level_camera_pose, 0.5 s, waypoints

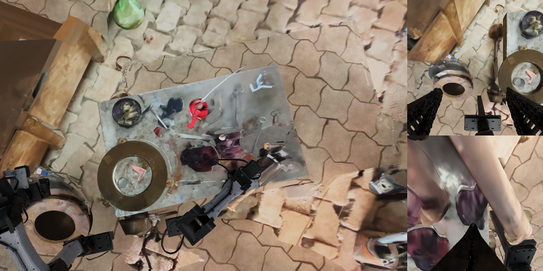R 140 1387 41, 2 100 -3, 9 -4 -100, 0. L -618 1150 33, -11 89 43, 98 2 22, 94. Camera 1457, 0 98 18, 100 0 0
R535847260502600497509496400000 L346788258489589543598502522094

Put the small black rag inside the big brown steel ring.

R535857260500600499508499400000
